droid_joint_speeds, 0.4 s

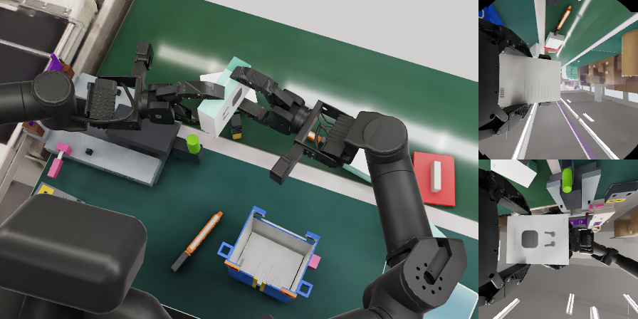R joints -60 -48 69 -73 36 -54 -18, 500 -31 292, 19 98 -4, 1 4 100, 107. L joints 117 129 95 -106 150 16 -14, 457 -55 288, 32 -95 1, -1 1 100, 98. Camera 51 -217 1200, 32 11 -94, 34 -94 0

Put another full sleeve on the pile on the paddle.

[-0.01, -0.13, -0.01, 0.06, 0.09, -0.19, -0.16, 0.00, -0.29, 0.11, -0.10, 0.47, -0.45, 0.48, 0.00, 0.14]
